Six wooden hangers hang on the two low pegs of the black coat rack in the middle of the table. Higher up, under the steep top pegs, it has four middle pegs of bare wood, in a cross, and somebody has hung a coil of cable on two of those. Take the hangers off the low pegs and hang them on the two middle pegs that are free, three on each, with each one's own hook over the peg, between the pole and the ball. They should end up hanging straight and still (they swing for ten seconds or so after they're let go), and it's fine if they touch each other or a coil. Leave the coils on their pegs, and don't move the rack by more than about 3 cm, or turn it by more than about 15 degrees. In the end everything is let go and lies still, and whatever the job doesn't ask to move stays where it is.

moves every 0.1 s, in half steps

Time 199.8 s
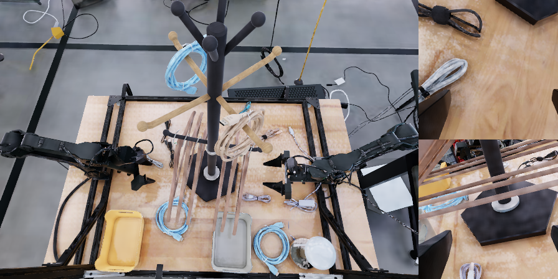C565 R552728318404527509516524596080 L446748325566575498529471409080

R497494499497502499466 L507490505506506494466
R495486498493504499466 L516482509515510490466
R495486498491504500478 L519476510518512488478
R495486498491504500495 L518476508517514486495
R496486497491504500500 L517476511517514486500
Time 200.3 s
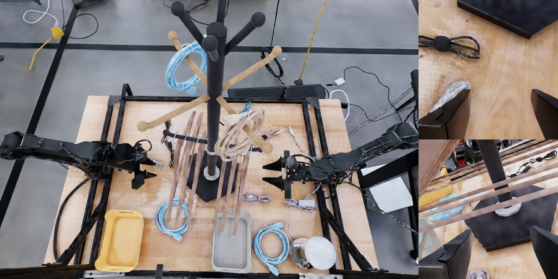C565 R550724318404527510518529594046 L449744327572570501519481404046

R496486497491504500500 L517478511517514486500
R496488500491504500500 L516476509517514486500
R495484498492504502500 L515476510519514485500
R495486498492506502500 L515476510519514485500
R495486498490506503500 L516476512519514485500
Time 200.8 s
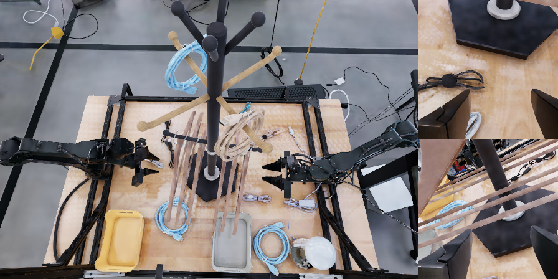C565 R549721317404527512521536591046 L454739330580560501505495400046

R495486498490504503500 L515476510518514483500
R496484497489504506500 L514474509518516483500
R495486498489506506500 L512476509520516482500
R495484498488506507500 L510474510522516481500
R495484498488506507500 L510474510522516481500
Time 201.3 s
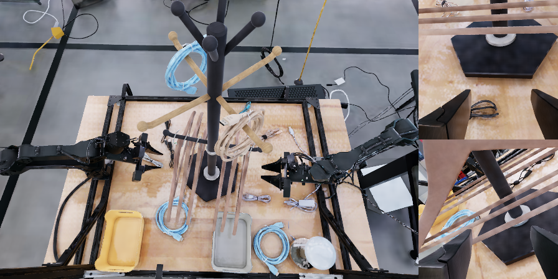C565 R548717317404524514524546586046 L457732332588547498492511401046

R496486497489506508500 L510472510522514481500
R496486497489506508500 L507470510521514480500
R496486500487506509500 L505472509523514479500
R495484498486506512500 L505472509524516480500
R497484499486506512500 L504472507525516479500
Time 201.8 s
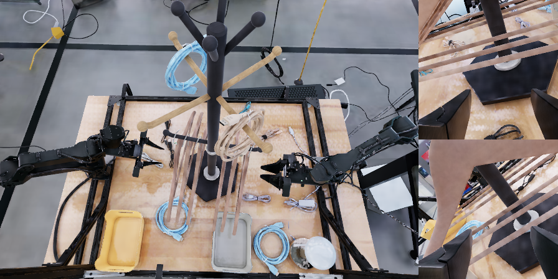C565 R547714316403518516524556579046 L459725335595531494484532407046

R497484499486506512500 L502470508524516478500
R497486499486506512500 L501472506524514480500
R497486499486506512500 L499470507524514480500
R497486499486506512500 L498470505525514479500
R497486499485506510500 L498470505525514479500
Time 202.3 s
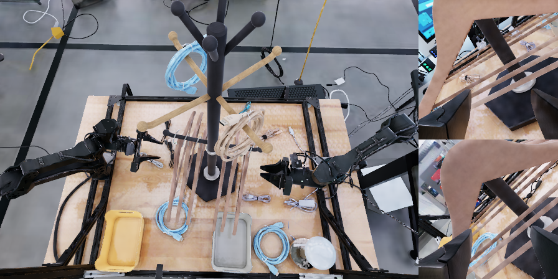C565 R546710316402510520521567571046 L459716337598514487481555418046

R497486499484506513500 L497472504524512482500
R497484499486508512500 L496472505524512482500
R498484501486508512500 L495472503524512482500
R498484501485506510500 L496470505524512482500
R498484501483504511500 L496470502523512483500
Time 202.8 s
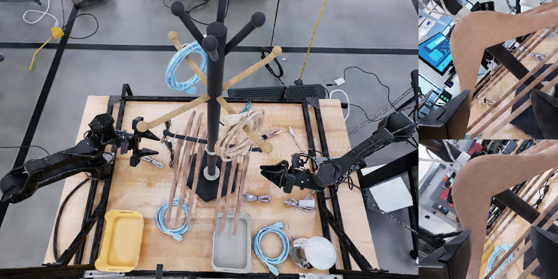C565 R545707315403503524518578560046 L458709338598503479483573434046

R500484500484506513500 L495472503524510485500
R498484501486506512500 L495470503524508485500
R498484501486506512500 L494470501525508484500
R499484498485504510500 L494470501525510484500
R500484500485506510500 L494470501524510485500
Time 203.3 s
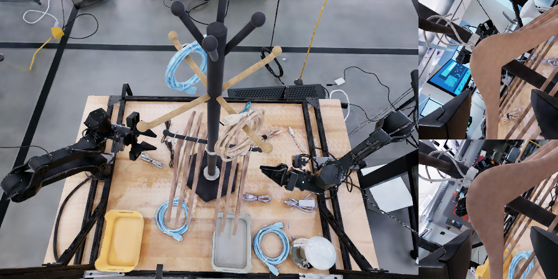C565 R545702315404497528511586549046 L456702338595495470489587452046

R500492500489504506500 L496480502513506491500
R499496503 L498494501505502497500
hold
hold
hold
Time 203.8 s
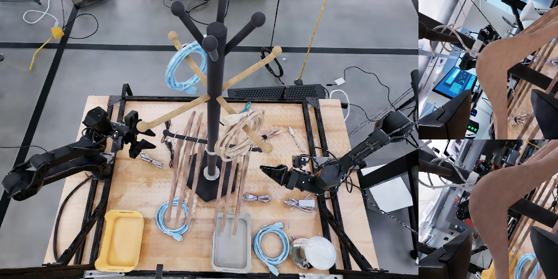C565 R544702315405496530511588546046 L456700338595494468491589455046

hold
R496504493500498500500 L508504507
R491508484 L517510514501498502500
R490512482501496497500 L520512516
R490510481 L521512518501496502500
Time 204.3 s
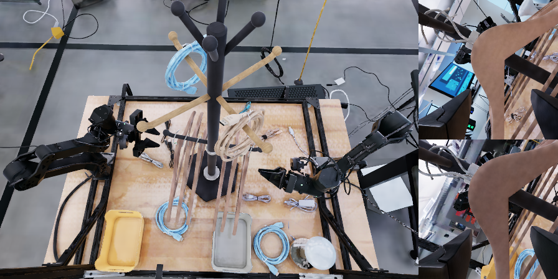C565 R543703312404497528511588547046 L459703341595496469489588454046

R490512481499496498500 L520512516
R488510482 L522512515501496502500
R490510485499498498500 L519512515
R490508485 L520510516499498503500
R487510484501498497500 L520510516
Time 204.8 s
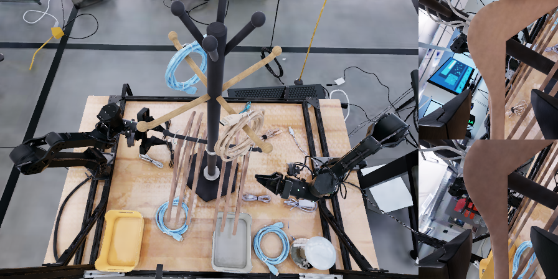C565 R540706308403498526511588547046 L464706345596497471488588453046

R486510483 L522512515501498502500
R485512485499498498500 L522512515
R487510484499496498500 L523512517501496502500
R487510484 L523512517
R487510484 L521512514
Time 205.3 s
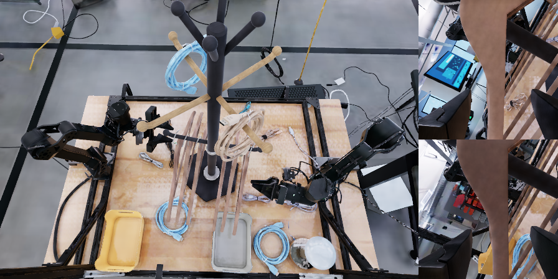C565 R537709304403500524511588547046 L470710349596499474488588453046

R486508487500498500500 L520510512500498500500
R484508488 L523510513
R482508487499498498500 L525510513
R480508488 L525510513501498502500
R483508489500498500500 L523510513
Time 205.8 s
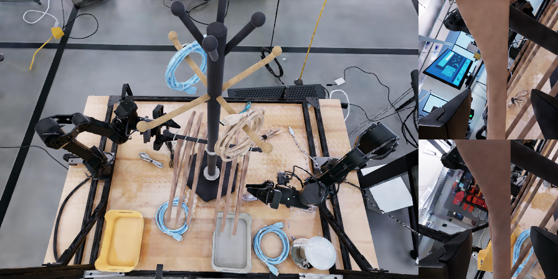C565 R532711301403500523511588546046 L476713352597500475488588453046

R482508492 L524510510
R480508493502498499500 L525508509500498500500
R486504496 L516504505
R487502498 L515502503
R484502500 L519502501
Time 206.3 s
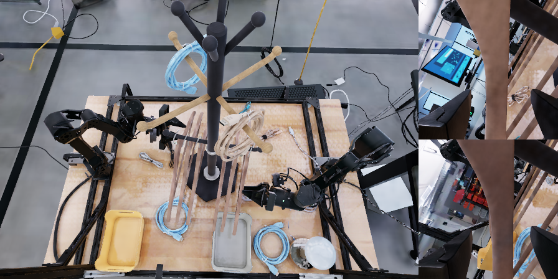C565 R528712300402501521511588547046 L481714354597500476488588454046

R487502500 L518502499
R489500501 L513502500
R489500501 L512500498
R493500499498500501460 L507500501500498500460
R497500499500500500460 L503500501500498500460
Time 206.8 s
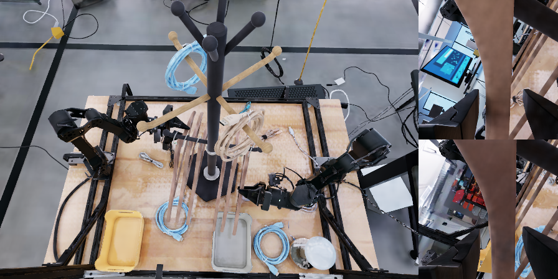C565 R526713300402501521511588547026 L484714353597500476489588454025

R500500500500500500467 L501500497498500501467
R500500500500500500482 L499500498500500500482
R500500500500500500482 L500502500500500500482
R500500500500500500482 L500502500500500500482
R499488498 L499488498
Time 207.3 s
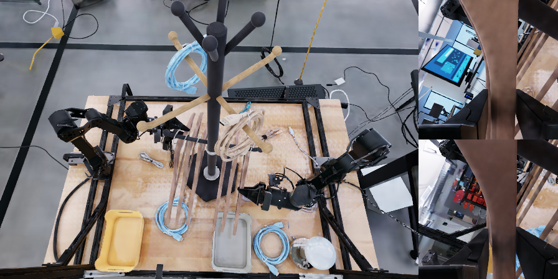C565 R526712300402501521511588547019 L484714354597500477489588453018

R501478497 L498478496
R502472492 L494472494
R507474487 L491472491
R507476487 L489472488
R507476487 L488476491
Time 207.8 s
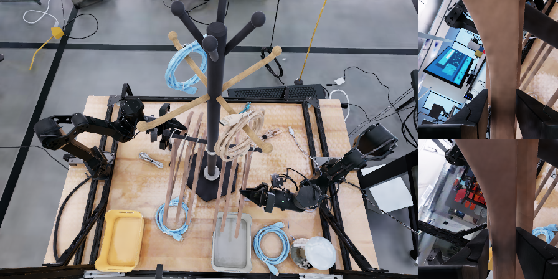C565 R527706297402501521511588547019 L482708351597500477488588453018

R504486491 L493486495
R501494497 L499494498
hold
hold
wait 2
R509494495 L492492493
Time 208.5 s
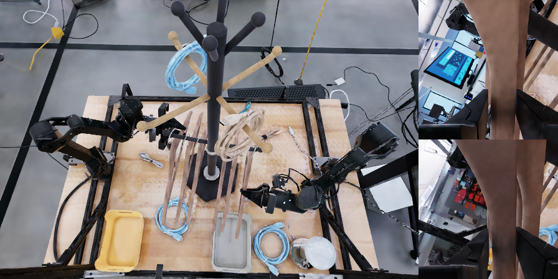C565 R527705296402501521511588547019 L481707351597500477489588453018

R518490490502500499490 L483486486
R522488490502502499490 L479484486498500501490
R520490491502504499490 L481486485
R521488493502504499490 L481484485
R520486491503502501490 L481486485497500499490
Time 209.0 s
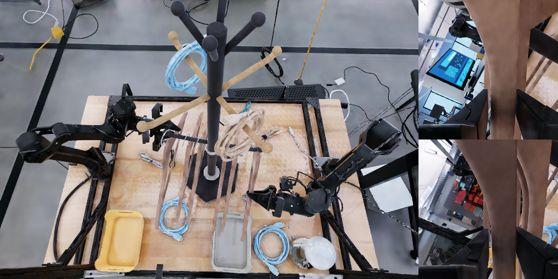C565 R532702294403500523512587548019 L476702347597500477489587453018

R519488494 L482484484
R518486495502502499490 L482482484
R519486497 L481480485
R519484497 L481484485
R518484499 L484482488
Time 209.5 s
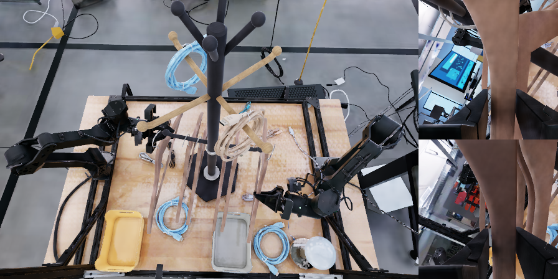C565 R537698292403500523512586549019 L472698344597500476489587452018

R516480500 L485480490
R517480498 L483478486498500501490
R516480500 L484480488
R513480502 L486480487
R512478505501500502490 L487476489500498500490
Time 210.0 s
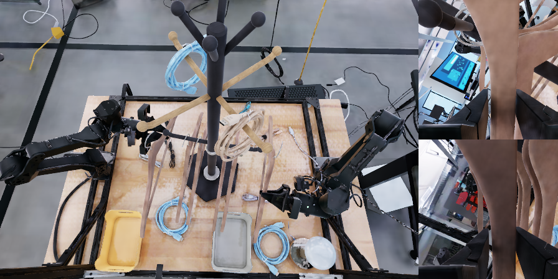C565 R541692292403500523512586549019 L468692340597500477488587452018

R512478505500498500490 L487476489
R512478505 L486476491500496500490
R512478505500498500490 L487476489
R510478506500496500490 L490476490
R508478507 L490472490500498500490
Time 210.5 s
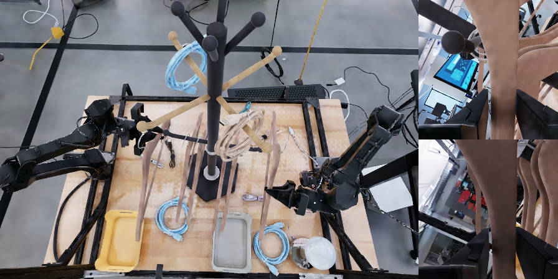C565 R544687294402500521511586550019 L465686338598500479489587452018

R508478507500496500490 L491472491
R508476507 L493472490500496500490
R508476507500496500490 L491474491
R507476505 L491474491
R506476506500494500490 L494474494500496500490
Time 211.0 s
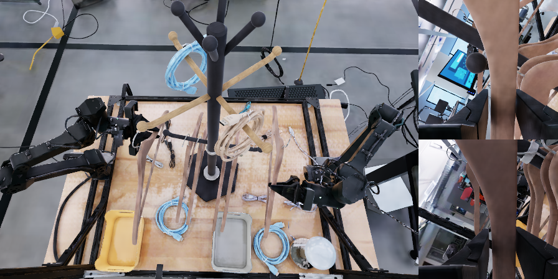C565 R545681295402500518509586550019 L463680336598500481490587451018

R505478509 L496472493
R505478509500494500490 L496472493
R505476509 L496472493499496498490
R505474509498496501490 L496470493
R505476509500494500490 L495470491500496500490
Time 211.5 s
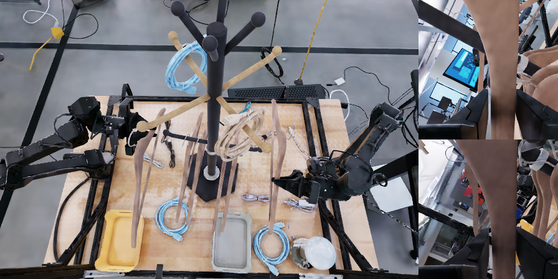C565 R547675297401500514507586550019 L462673334599500484492587451018

R505478509 L498472492
R504478507500496500490 L500474491500496500490
R505478509498496501490 L499472494
R503476510498494501490 L501472493500496500490
R502476508500494500490 L502472495
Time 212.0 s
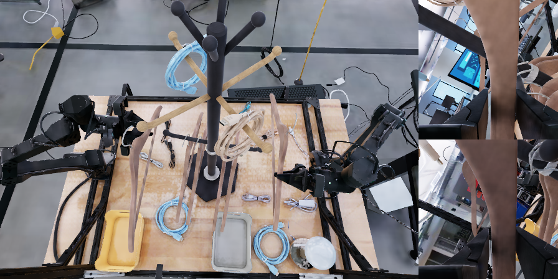C565 R547669299400500510505586550019 L461665331599499486494587452018

R503474510500494500490 L502472492500496500490
R503476510500494500490 L501470493
R503478510 L500472491500496500490
R500478509500494500490 L502472495
R500476509500494500490 L503474494500496500490
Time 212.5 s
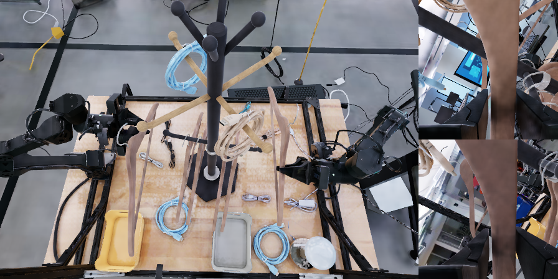C565 R548663302400500505503586551019 L461657329599498489496587452018

R500476509500492500490 L506472494500494500490
R500476509500494500490 L506472490
R499476510500494500490 L505472493500494500490
R499476507498492501490 L503472494
R499478510500494500490 L503474494500496500490
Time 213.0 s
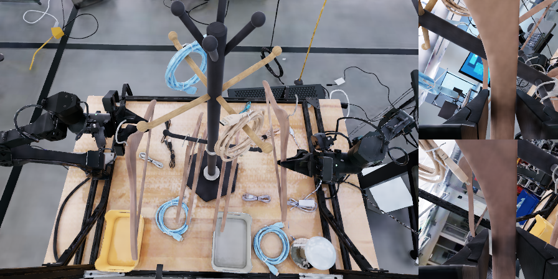C565 R547658304400501500501586550019 L462651327600498493498587452018

R498478508500492500490 L505474493500494500490
R495478507500492500490 L507474492500494500490
R494480506500492500490 L509474495500492500490
R495476507500492500490 L508472493500492500490
R495478507500492500490 L509474491500494500490
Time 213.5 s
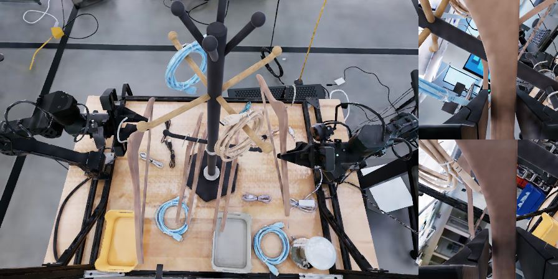C565 R546652307400501493497587550019 L464644325600499499500588452018

R492478507500490500490 L511476492500492500490
R489480506499488498490 L514476492500490500490
R490478510499490498490 L512476493500488500490
R490480507500490500490 L518480495500486500490
R488482507500488500490 L521482493500484500490
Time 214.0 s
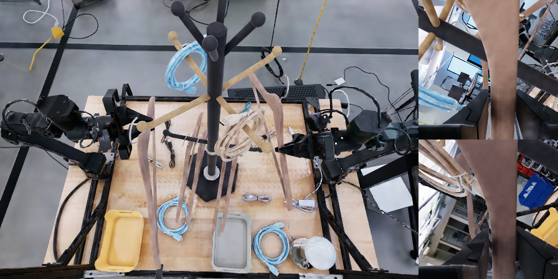C565 R544647309401501484494587548019 L469640323600501508503588452018

R486482508500488500490 L525488496500480500490
R485482506500488500490 L527492499500478500490
R485482506500486500490 L527500508500478500490
R484484509500486500490 L526506511500478500490
R483486507500484500490 L524512514500480500490
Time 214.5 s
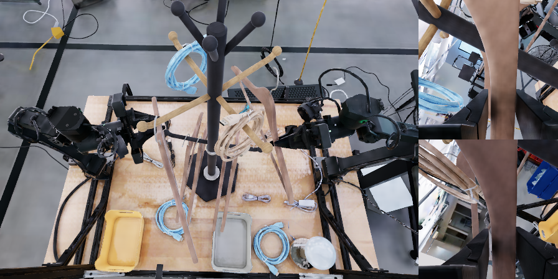C565 R540642311404501473488588547019 L475639324597500526512588454018

R481486508499484498490 L522512515500480500490
R481486510500486500490 L521514518500482500490
R480490509500484500490 L516512521500484500490
R480496509500482500490 L512512526500484500490
R480498509500484500490 L511512524500486500490
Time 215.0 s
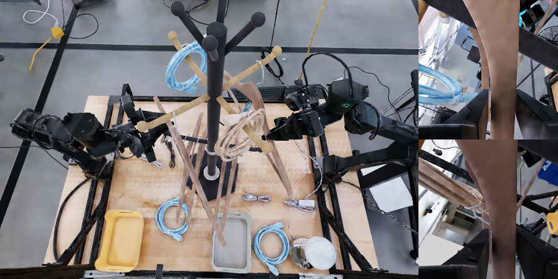C565 R535640314408501460482588544019 L479642329592500540518588457018

R487498505500488500490 L509508516500490500490
R488502504499490498490 L505506513500492500490
R488508504499490498490 L504506516500492500490
R488508504500488500490 L505508518500492500490
R493508504500492500490 L506506511
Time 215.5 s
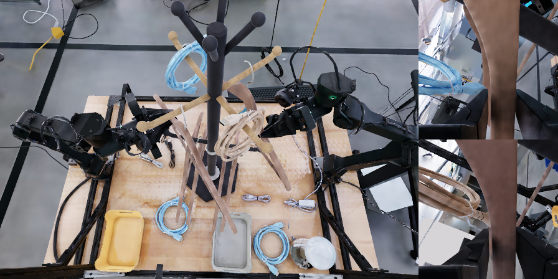C565 R532641315413501452478588541019 L481644333589500546521588459018

R494508501 L502506508500496500490
R494510501500496500490 L501506511500494500490
R493510504500494500490 L501506511
R493510504499494498490 L502504512500496500490
R495508503 L501504511500496500490
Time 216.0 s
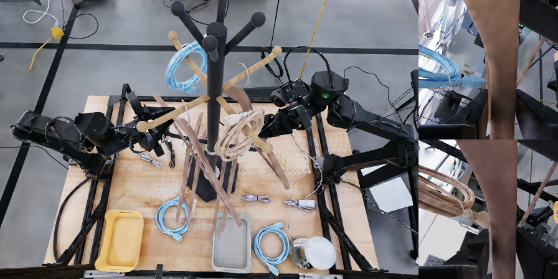C565 R531643316415501448477589540019 L481645335587500550523588459018

R496508502500498500490 L499504507
R496506502 L501506506500498500490
R496506502498498501490 L501506506
R496508502 L498504505500498500490
R498506501 L498504505
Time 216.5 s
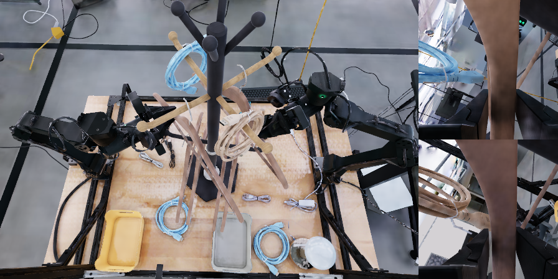C565 R530644316415500447476589539019 L481647337586501551523589460018

R499506503499498498490 L500504504
R496506502 L498502505500498500490
R498506501 L498504505
R496506502 L498502505
R499506503 L501504502
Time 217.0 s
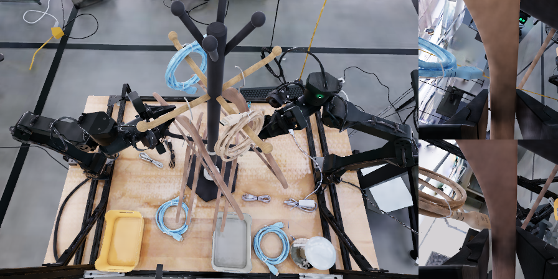C565 R529645316416501446476589539019 L481647338585501552523589460018

R499506503 L499504503
R496506502 L499506503499498498490
R499506503 L498506505
R499506503 L499504503
R498506501
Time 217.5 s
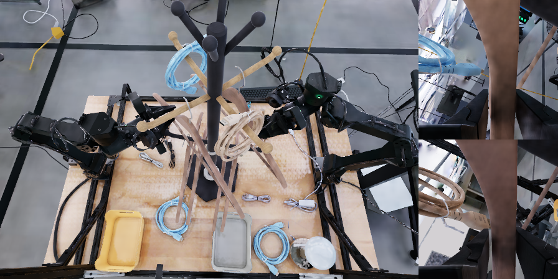C565 R529646317416500446475589539019 L481648339585500553524588460018

R498504501
R498504501
R498504501
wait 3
R498502501502498499528 L500502500501500502528
R500502500502498499528 L500500500500500500528
R500500500500500500523 L500500500500500500524
R502496499501500502505 L500500500500500500506
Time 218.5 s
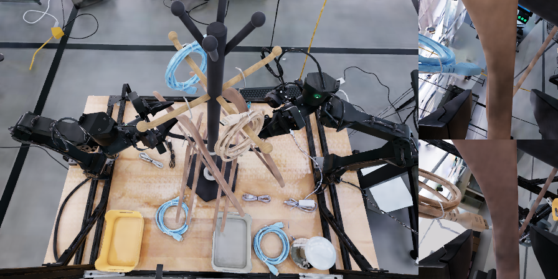C565 R529647317416501446476589539045 L480648339585500553525588460045

hold
hold
hold
hold
hold
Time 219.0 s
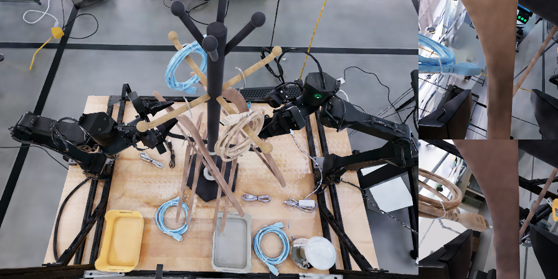C565 R529647317416501446476589539045 L480648339585500553525588460045

hold
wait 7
R510504506500506500500 L489502497500506500500
R521506509500510500500 L477502492500510500500
R526504511500512500500 L474502489500512500500
R525504512500512500500 L475506488500512500500
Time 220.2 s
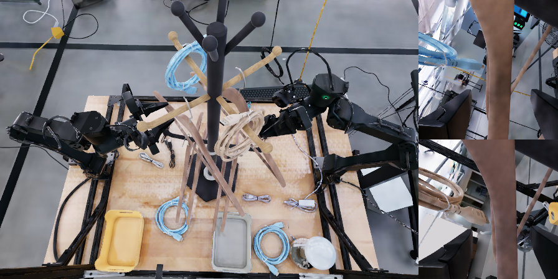C565 R533647318413501451477588541045 L476649338588500548522588459045

R524510510498514501500 L476510490500514500500
R524514507498514501500 L476512493500516500500
R524516507499516498500 L475512495501514497500
R522516504500514500500 L479518495501514497500
R521520505498514501500 L481522499502514499500
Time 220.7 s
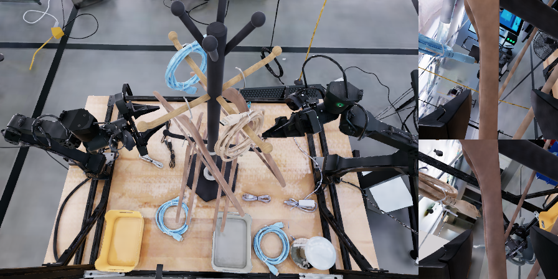C565 R540650320407500462482588543045 L470652336593499537518588456045

R518522504498514501500 L481522499502516499500
R518522504501516502500 L481520499502516499500
R517522502501516502500 L485522501500514500500
R516524500499514503500 L485524501501514497500
R513528500498514501500 L486526503501514497500
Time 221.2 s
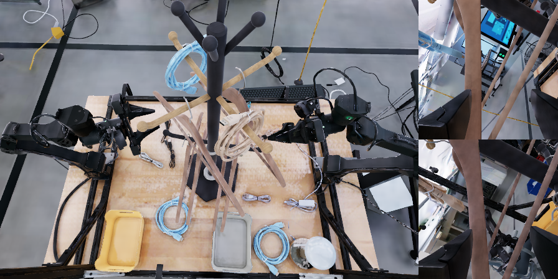C565 R544656320403499474487588546045 L466658337597498525513588455045

R513526500498514501500 L488524502501514497500
R511526499498514501500 L490526503502514499500
R508528498498514501500 L492528502502514499500
R508528498499514503500 L493528504501514497500
R506528499499514503500 L493528504501514497500
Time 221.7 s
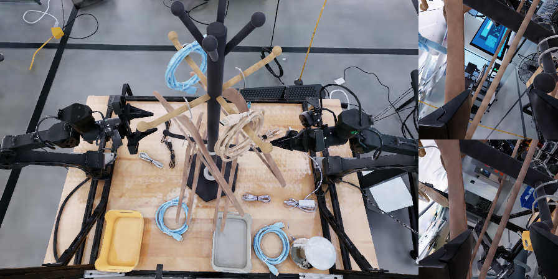C565 R547663320401497486491588547045 L463664338599496513510588454045

R505528497501512502500 L493526504499512498500
R505526497501512502500 L496528502499512498500
R503528496499512503500 L499526503501512497500
R499532494498512501500 L500528504502512499500
R498530496498514501500 L500528504502514499500
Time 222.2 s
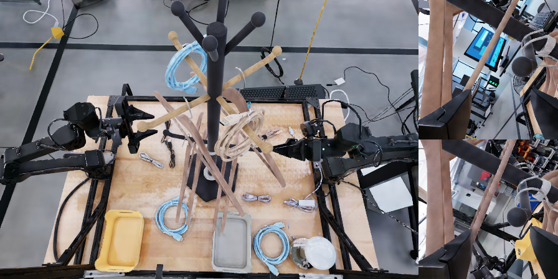C565 R547670318400496496495588548045 L462671339600494503506588453045

R498528496499512503500 L499528503501512497500
R496528497499512503500 L502526504501512497500
R495526496500510500500 L505526504502510499500
R494528494500510500500 L505528504500510500500
R493528495498510501500 L505532502500512500500
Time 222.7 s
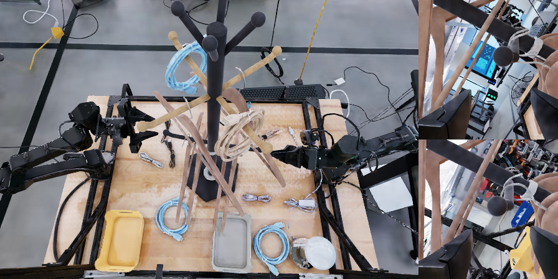C565 R547676317400493506496588548045 L462677340599491493505588453045

R494528494498510501500 L506530503500510500500
R494528497500512500500 L506528503501510497500
R493530495500510500500 L505526504501510497500
R493528495500510500500 L506528503500510500500
R492528493500508500500 L508528502501510502500
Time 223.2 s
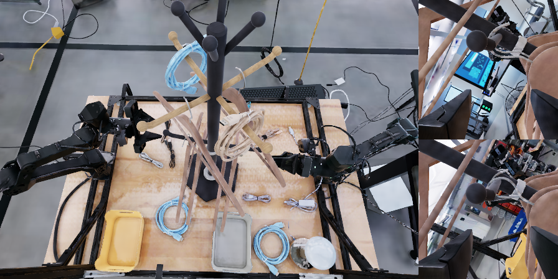C565 R546682316401492514500588548045 L464684341598491485501588453045

R492526493498508501500 L508530502501510502500
R493528495499508498500 L507526505501508502500
R493526495499508498500 L505524502501508502500
R492524498499508498500 L506524503500508500500
R494520497500506500500 L505522502500508500500
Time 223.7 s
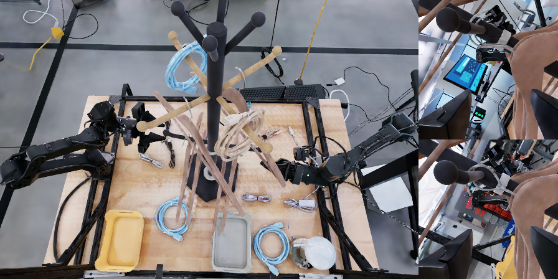C565 R543689314402494521505588548045 L466691342597492478496588453045

R494518497500506500500 L504518500500506500500
R496516497 L503514501
R496512497500504500500 L504512503501504502500
R496514497 L504510503
R497512499499504498500 L503514501501504502500
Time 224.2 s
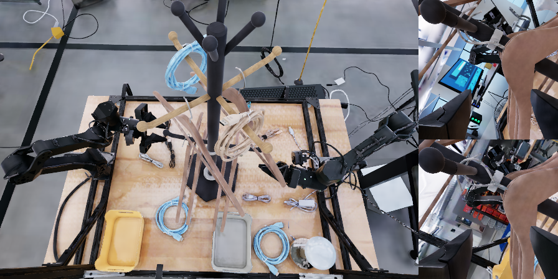C565 R542693313403494524506588548045 L467694342596493474494588453045

R496512497 L504512500500504500500
R496512497499504498500 L504512500
R497510499 L503510501501504502500
R496508497 L502510499
R497510499 L502508499
